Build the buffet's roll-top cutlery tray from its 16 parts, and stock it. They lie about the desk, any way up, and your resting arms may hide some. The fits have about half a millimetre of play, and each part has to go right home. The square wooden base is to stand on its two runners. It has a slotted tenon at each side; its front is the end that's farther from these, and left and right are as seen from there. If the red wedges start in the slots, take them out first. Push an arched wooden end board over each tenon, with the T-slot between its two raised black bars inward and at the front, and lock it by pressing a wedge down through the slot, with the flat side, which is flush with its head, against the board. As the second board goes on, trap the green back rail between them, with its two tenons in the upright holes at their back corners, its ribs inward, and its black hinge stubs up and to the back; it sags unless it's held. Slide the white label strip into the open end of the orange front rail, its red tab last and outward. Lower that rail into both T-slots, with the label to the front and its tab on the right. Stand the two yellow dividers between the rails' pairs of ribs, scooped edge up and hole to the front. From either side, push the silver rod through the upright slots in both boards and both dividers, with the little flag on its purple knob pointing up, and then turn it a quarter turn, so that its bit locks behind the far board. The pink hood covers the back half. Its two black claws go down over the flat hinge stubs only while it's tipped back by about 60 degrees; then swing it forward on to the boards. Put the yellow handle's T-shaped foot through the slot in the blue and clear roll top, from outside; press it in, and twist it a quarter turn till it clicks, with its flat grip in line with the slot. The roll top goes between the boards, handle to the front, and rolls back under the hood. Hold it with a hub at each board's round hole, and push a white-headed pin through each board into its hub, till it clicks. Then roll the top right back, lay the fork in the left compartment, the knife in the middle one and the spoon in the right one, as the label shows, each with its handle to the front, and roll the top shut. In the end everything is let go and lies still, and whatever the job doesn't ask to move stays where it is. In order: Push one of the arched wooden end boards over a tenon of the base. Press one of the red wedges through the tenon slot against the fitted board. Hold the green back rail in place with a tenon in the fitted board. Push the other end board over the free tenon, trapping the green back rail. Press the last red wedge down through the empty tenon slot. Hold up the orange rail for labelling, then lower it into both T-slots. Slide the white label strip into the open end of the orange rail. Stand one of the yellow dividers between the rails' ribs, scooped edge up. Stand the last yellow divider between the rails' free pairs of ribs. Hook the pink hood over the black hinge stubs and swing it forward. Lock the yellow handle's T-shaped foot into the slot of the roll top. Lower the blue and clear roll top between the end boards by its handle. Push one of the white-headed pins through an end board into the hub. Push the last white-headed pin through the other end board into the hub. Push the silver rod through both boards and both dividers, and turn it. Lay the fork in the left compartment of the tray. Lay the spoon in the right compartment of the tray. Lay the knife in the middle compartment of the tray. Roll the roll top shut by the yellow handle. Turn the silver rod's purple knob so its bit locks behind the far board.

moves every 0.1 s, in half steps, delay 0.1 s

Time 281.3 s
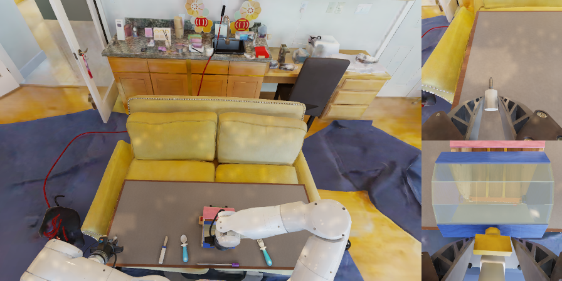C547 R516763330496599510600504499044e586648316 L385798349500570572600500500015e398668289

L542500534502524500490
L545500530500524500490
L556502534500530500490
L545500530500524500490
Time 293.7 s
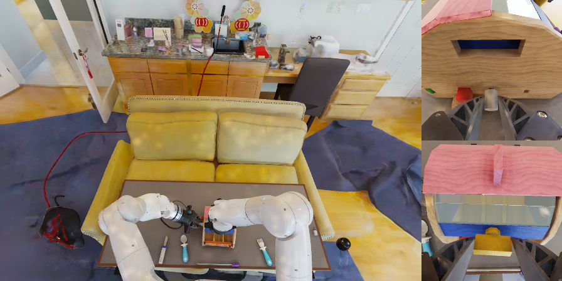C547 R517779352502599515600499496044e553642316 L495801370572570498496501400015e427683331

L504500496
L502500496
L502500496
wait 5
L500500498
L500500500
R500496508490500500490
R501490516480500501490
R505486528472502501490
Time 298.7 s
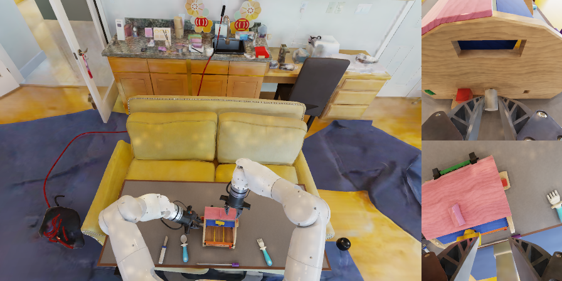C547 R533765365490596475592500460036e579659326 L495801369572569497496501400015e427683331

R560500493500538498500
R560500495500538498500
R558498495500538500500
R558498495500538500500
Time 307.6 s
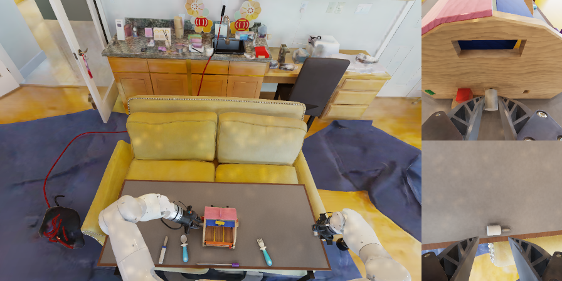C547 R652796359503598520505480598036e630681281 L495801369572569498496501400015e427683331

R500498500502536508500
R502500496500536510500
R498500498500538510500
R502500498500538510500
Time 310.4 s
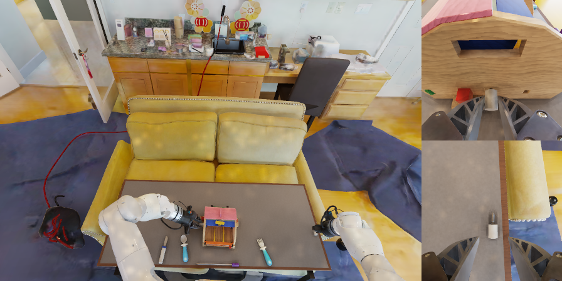C547 R653798360502597526600500495036e632690275 L495801369572569498496501400015e427683331

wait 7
R500522504
R500546508
R502552504
R504544502
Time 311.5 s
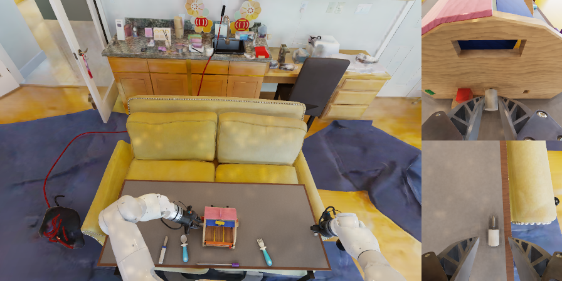C547 R653803361501596527600500495036e631690279 L495801369572569498496501400015e427683331

R502530504
R502522502
R502512500
R500506500
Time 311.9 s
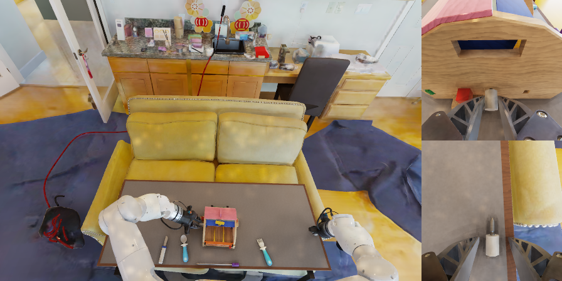C547 R654809362502597526600500495036e630691285 L495801369572569498496501400015e427683331

R500502500500502500464
R500502500500502500464
R500500500500500500478
R498500500500500502485
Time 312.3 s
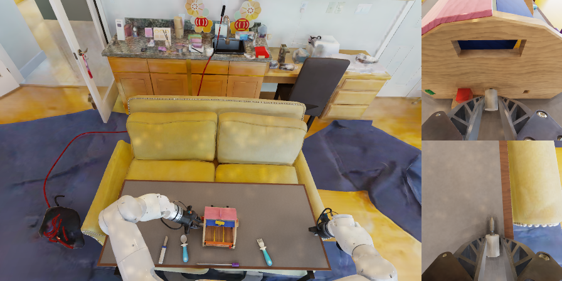C547 R654810362502597526600500494015e630691285 L495801369572569498496501400015e427683331

R498500500500500502486
R498500500500500500485
R498482500
R498462498
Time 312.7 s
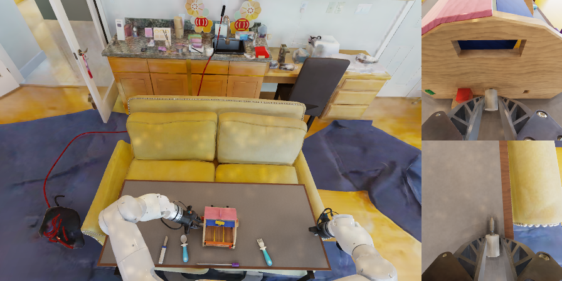C547 R654809362502597526600500494015e630691284 L495801369572569498496501400015e427683331

R502442504
R498432506
R496454510
R496482510
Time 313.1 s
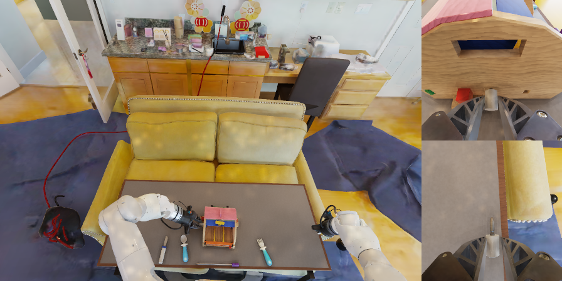C547 R654799361502597525600500494015e631689279 L495801369572569498496501400015e427683331

hold
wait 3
R475494517502488498490
R449490532504476496490
R453490530502480498490
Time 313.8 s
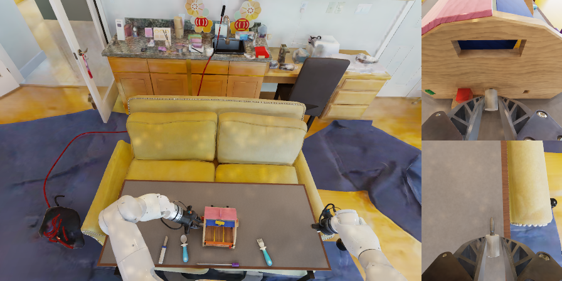C547 R651798364502596527600498499015e632689278 L495801369572569498496501400015e427683331

R451494524502480500490
R443496527502474498490
R441496527502474498490
R441498523502474498490
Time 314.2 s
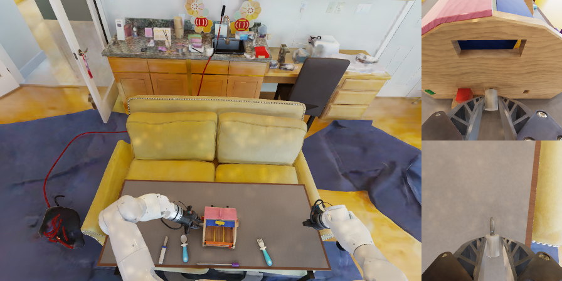C547 R641796369499596528599497515015e631687281 L495801369572569498496501400015e427683331

R435500521502472498490
R439500519500476500490
R439500517500474500490
R433502515500472498490
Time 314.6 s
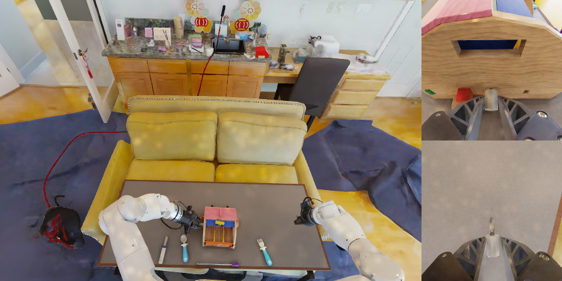C547 R629796374495596529594495533015e630686285 L495801369572569498496501400015e427683331

R438504511500476498490
R438504507500474500490
R430504505500470500490
R436504505498474500490e495506516
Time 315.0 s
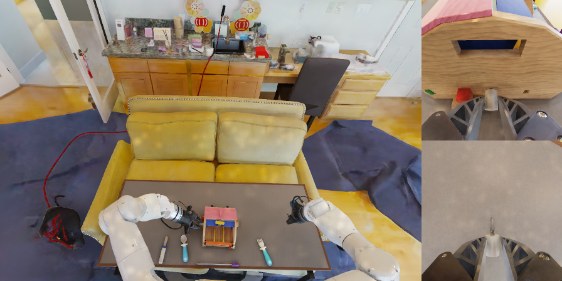C547 R616796377491595529586493550015e628684289 L495801369572569498496501400015e427683331

R438504501498476498490e495508516
R430504503500472500490
R436502501498474500490
R440502497498476500490
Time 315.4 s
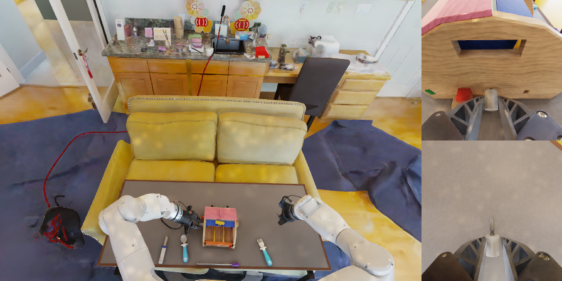C547 R604796378486596526575493565015e626684293 L495801369572569498496501400015e427683331

R432502495498472500490
R438504493498474500490
R440504491496474500490
R433504487496472500490
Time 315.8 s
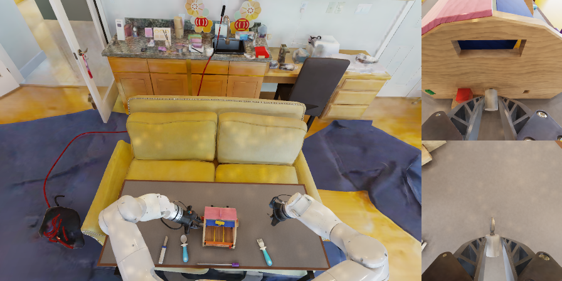C547 R591796378482596523562493578015e624683298 L495801369572569498496501400015e427683331

R441504489498476500490e491506518
R443504485496474500490e491508516
R433502483496470500490
R441502487498476502490
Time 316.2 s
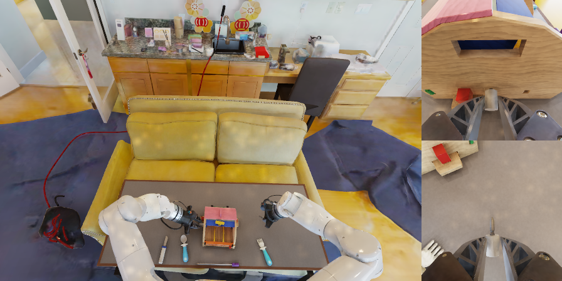C547 R580796376479596517546494588015e621683302 L495801369572569498496501400015e427683331

R443502481496476502490
R437504475494470500490
R447502480496476500490
R453504478496478500490
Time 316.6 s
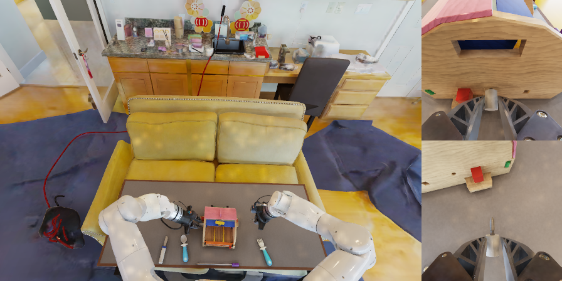C547 R567796372475596511529497596015e618682308 L495801369572569498496501400015e427683331

R449504474496474500490
R449504474496474500490
R463512484496484500490
R471518489496490500490e491518514
